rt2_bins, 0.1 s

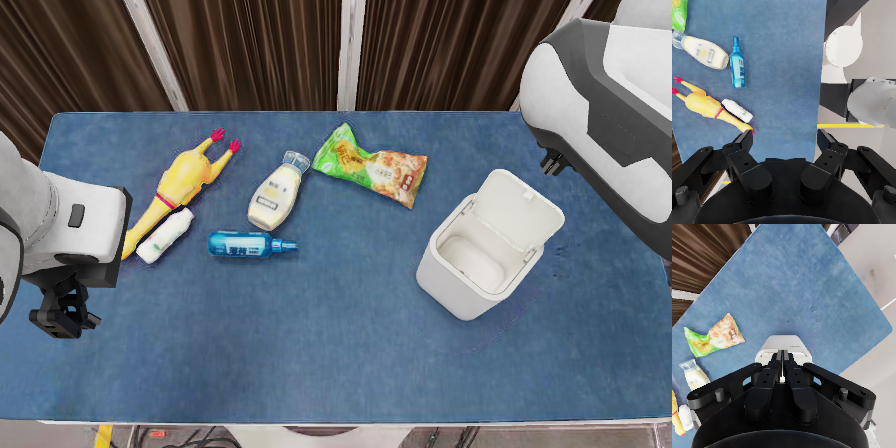R 500 -325 284, 0 0 -100, -68 -74 1, 1. L 326 245 299, -3 2 -100, -100 0 3, 85. Camera 167 -29 861, 39 -1 -92, 0 -100 1

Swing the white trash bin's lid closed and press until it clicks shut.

0 127 129 126 128 128 128 255 128 128 128 128 128 128 0
